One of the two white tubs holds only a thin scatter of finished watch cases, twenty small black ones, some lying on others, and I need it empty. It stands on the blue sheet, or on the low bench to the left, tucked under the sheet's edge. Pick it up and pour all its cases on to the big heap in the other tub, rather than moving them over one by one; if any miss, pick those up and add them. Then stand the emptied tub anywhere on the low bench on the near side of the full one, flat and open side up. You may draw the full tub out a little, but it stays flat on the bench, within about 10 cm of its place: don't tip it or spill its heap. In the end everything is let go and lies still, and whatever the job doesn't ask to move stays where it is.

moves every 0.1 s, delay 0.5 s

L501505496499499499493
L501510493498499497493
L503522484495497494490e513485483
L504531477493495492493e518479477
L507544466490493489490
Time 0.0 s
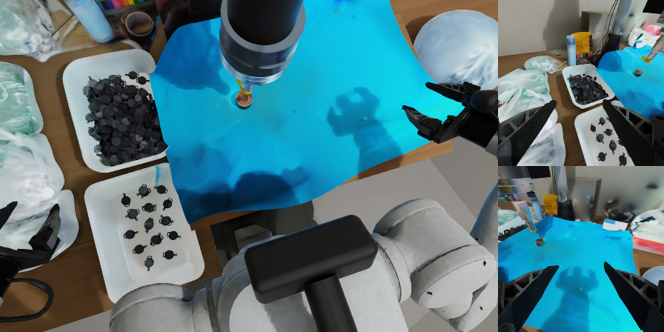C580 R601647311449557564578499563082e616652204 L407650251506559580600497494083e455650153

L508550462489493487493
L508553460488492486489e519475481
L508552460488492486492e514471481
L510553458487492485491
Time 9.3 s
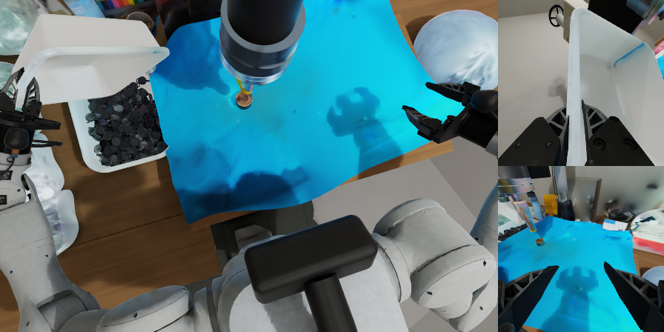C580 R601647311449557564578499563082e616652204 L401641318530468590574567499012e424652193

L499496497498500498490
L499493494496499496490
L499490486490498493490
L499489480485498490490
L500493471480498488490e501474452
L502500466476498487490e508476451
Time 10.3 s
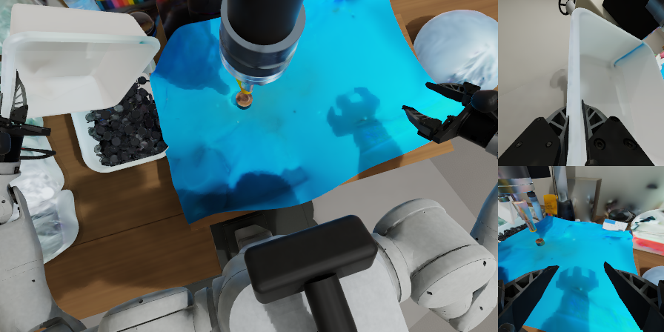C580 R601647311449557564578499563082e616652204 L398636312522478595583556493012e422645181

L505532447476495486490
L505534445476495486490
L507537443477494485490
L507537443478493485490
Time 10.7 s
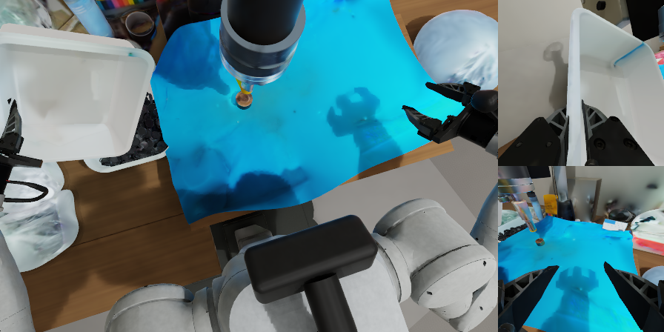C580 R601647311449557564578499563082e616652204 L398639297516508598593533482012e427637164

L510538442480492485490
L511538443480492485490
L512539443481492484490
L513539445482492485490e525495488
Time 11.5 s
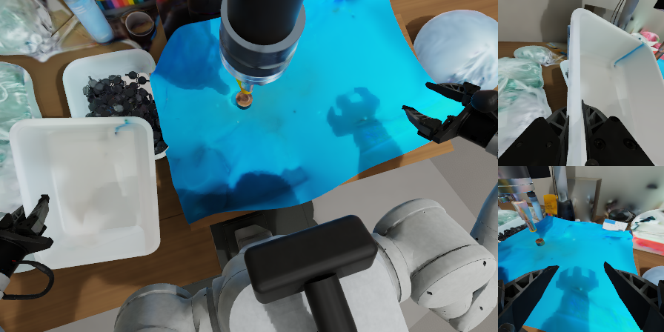C580 R601647311449557564578499563082e616652204 L402667253514560579598483495012e446626143

L512552467490494491490e508510501
L510552476493496493490e506518504
L508544489497498495490
L505537496499500497490
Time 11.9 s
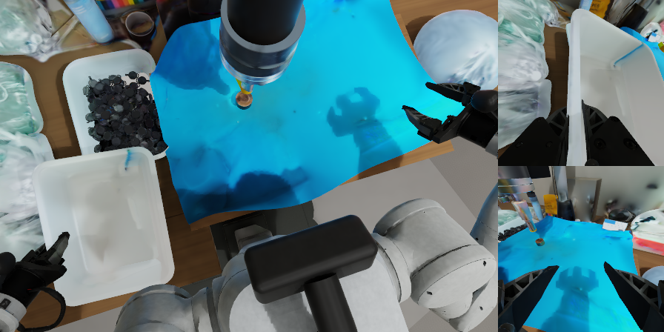C580 R601647311449557564578499563082e616652204 L406683232518574565593466514012e454624139

L503527500
L503519501
L503510501
L503506500
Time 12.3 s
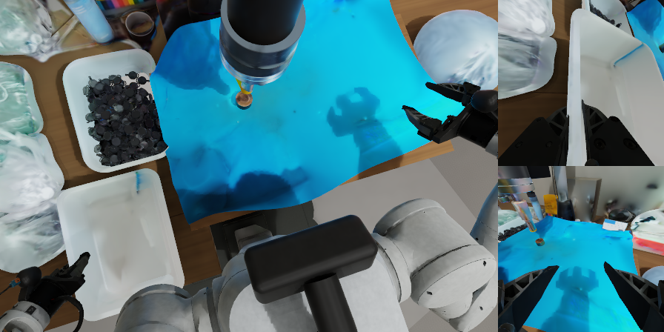C580 R601647311449557564578499563082e616652204 L409704220521580556588459525012e457626139

L502503500
L502501500
L502500500
L503500500
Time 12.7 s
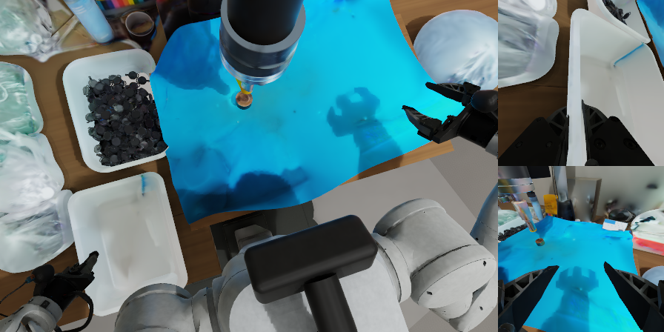C580 R601647311449557564578499563082e616652204 L410714219522580556587458526012e455630141

L503501500
L502501500
hold
hold
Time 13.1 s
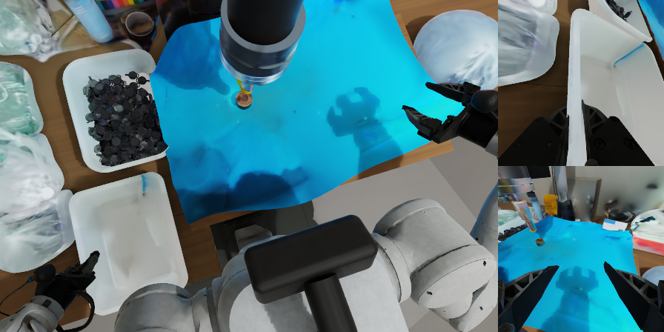C580 R601647311449557564578499563082e616652204 L410715219522580556587458526012e455630141

hold
L501500500499500500519
L501500500499499500519
L500500500500500500515
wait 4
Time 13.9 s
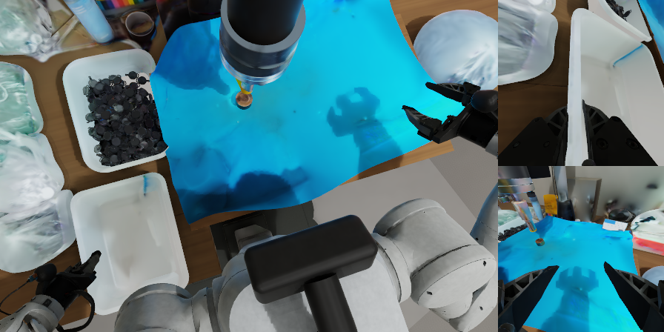C580 R601647311449557564578499563082e616652204 L410715220523580556587458526021e455630141

L499495497
L497491494
L494479486
L492470480
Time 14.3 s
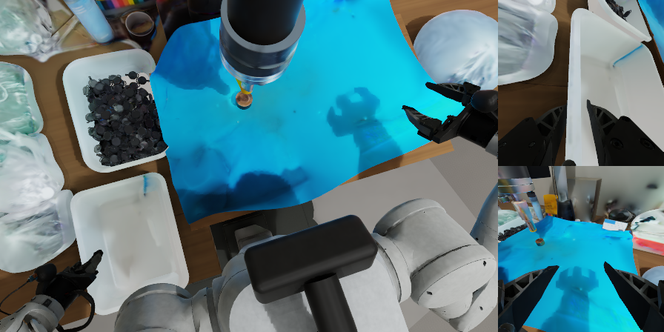C580 R601647311449557564578499563082e616652204 L410715219523580556587457525029e455630141

L491464477
L492461478e512488493
L494469484e512496496
L494478491
L498489496
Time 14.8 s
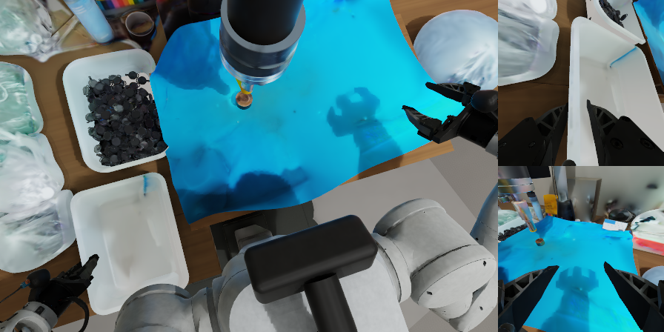C580 R601647311449557564578499563082e616652204 L409709216523579556587457525029e456627140

L499496498
hold
hold
hold
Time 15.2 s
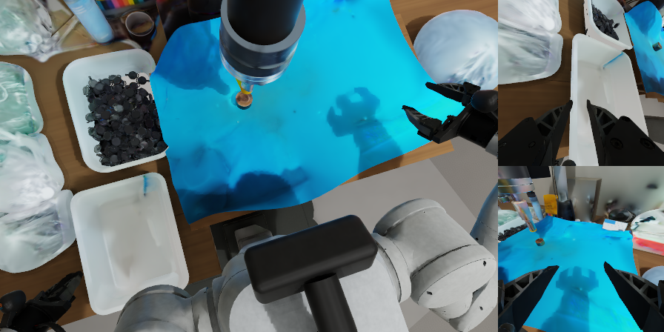C580 R601647311449557564578499563082e616652204 L406696209523580556587457525029e459622137

hold
hold
hold
hold
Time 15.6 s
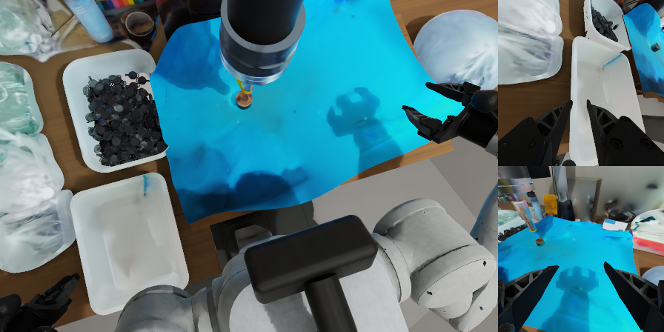C580 R601647311449557564578499563082e616652204 L406694208523580556587458526029e459621137

hold
hold
hold
hold
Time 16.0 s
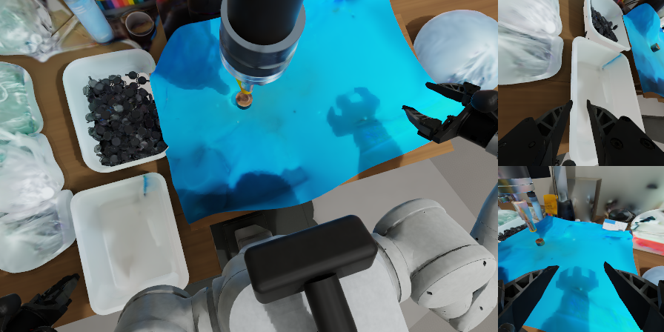C580 R601647311449557564578499563082e616652204 L406694208523580556587458525029e459621137

hold
hold
hold
hold
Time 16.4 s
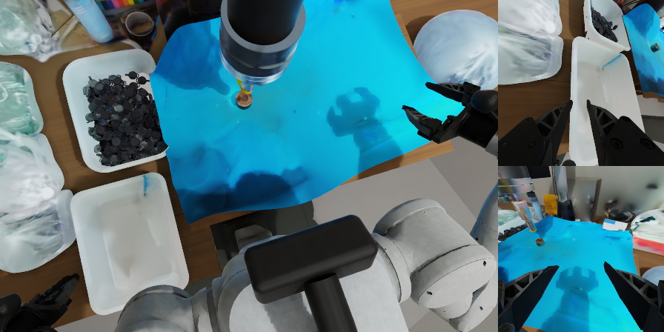C580 R601647311449557564578499563082e616652204 L406694208523580556587457525029e459621137

done
